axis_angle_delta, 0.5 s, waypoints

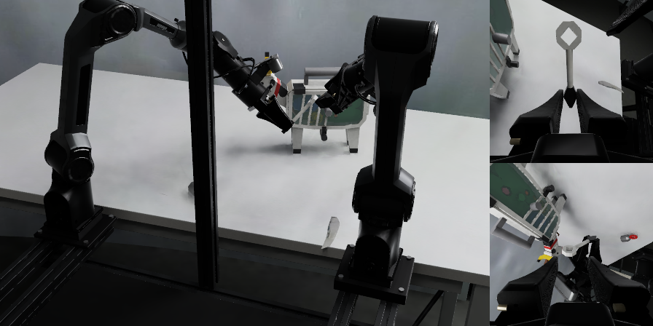R 289 -149 214, 38 71 -60, -92 20 -34, 44. L 287 -62 141, -1 -77 -64, -93 -22 28, 19. Camera -943 -322 740, 84 24 -49, 27 -96 0

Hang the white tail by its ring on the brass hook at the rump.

right position: 0.6 0.0 0.4; rotation: 0.77 0.47 -0.43 2.6; gripper: 4.3
left position: 0.0 0.0 0.0; gripper: 0.0
